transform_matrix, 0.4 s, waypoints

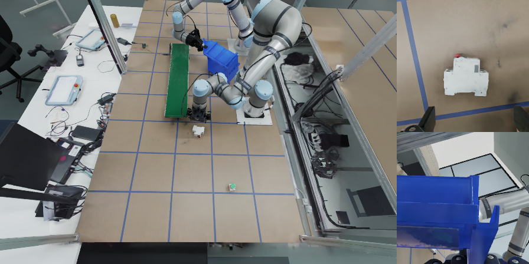R 360 -41 218, -77 63 6, 22 17 96, 14. L 405 543 115, 0 0 -100, 99 -15 0, 88. Camera 437 1127 1035, -3 -48 -88, -100 -1 4
right matrix: -0.596 0.217 -0.773 0.360 -0.755 0.175 0.632 -0.041 0.272 0.960 0.060 0.218; gripper: 0.014
left matrix: 0.148 0.989 0.000 0.405 0.989 -0.148 0.000 0.543 0.000 0.000 -1.000 0.115; gripper: 0.088

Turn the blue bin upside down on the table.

right matrix: -0.563 0.308 -0.767 0.359 -0.723 0.266 0.638 -0.041 0.401 0.913 0.073 0.212; gripper: 0.000
left matrix: 0.148 0.989 -0.001 0.405 0.989 -0.148 -0.001 0.543 -0.001 -0.001 -1.000 0.115
